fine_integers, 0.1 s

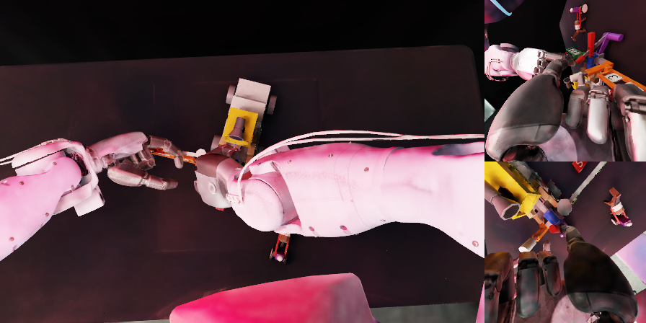R 382 36 149, 41 -15 -90, -37 -93 -1, 37, tips -54 -65 200, -50 -112 201, -28 -75 101, -8 -76 93, 11 -84 84. L 392 134 166, -48 -74 -47, 82 -18 -55, 35, tips -49 74 196, -48 119 196, -28 79 97, -7 80 91, 12 87 82. Camera 240 24 946, 20 -2 -98, -11 -99 0
38182,3572,14880,29370,-5589,6804,3724,-5407,-6509,20017,-4971,-11154,20061,-2824,-7464,10095,-831,-7571,9257,1129,-8386,8371,39163,13413,16600,17229,18893,-15150,3461,-4950,7353,19610,-4830,11862,19558,-2764,7876,9660,-690,8022,9070,1244,8668,8217

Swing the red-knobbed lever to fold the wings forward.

38227,3620,14950,29361,-5578,6837,3975,-5404,-6522,20014,-4965,-11137,20056,-2824,-7465,10094,-831,-7572,9257,1128,-8387,8371,38369,13417,15493,17843,18331,-14094,3389,-4950,7353,19610,-4830,11863,19558,-2776,7893,9638,-685,8015,9079,1243,8669,8216
